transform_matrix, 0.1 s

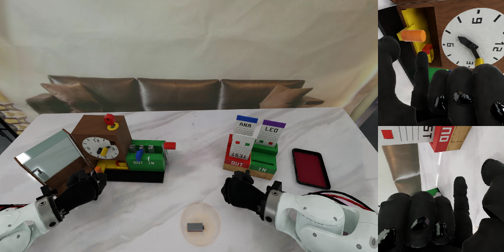R 446 -164 76, 48 -17 -86, -51 -85 -11, 27, tips -5 -139 184, 3 -173 179, -8 -135 90, 7 -131 85, 13 -128 73. L 487 315 61, 70 27 -66, 55 -79 26, 30, tips -27 138 182, -24 175 174, -19 137 89, -7 134 77, 6 123 69. Camera 169 -13 617, 71 0 -70, -1 -100 -1
right matrix: 0.718 -0.508 0.475 0.446 -0.490 -0.854 -0.174 -0.164 0.494 -0.108 -0.863 0.076; gripper: 0.027; thumb: -0.005 -0.139 0.184; index: 0.003 -0.173 0.179; middle: -0.008 -0.135 0.090; ring: 0.007 -0.131 0.085; little: 0.013 -0.128 0.073
left matrix: 0.451 0.553 0.701 0.487 0.544 -0.793 0.275 0.315 0.708 0.258 -0.658 0.061; gripper: 0.030; thumb: -0.027 0.138 0.182; index: -0.024 0.175 0.174; middle: -0.019 0.137 0.089; ring: -0.007 0.134 0.077; little: 0.006 0.123 0.069

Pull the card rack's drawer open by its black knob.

right matrix: 0.733 -0.333 0.593 0.469 -0.266 -0.943 -0.199 -0.196 0.626 -0.012 -0.780 0.053; gripper: 0.030; thumb: -0.005 -0.140 0.184; index: 0.003 -0.173 0.178
left matrix: 0.450 0.553 0.702 0.487 0.545 -0.792 0.275 0.315 0.708 0.259 -0.657 0.061; gripper: 0.034; thumb: -0.027 0.139 0.182; index: -0.023 0.174 0.173
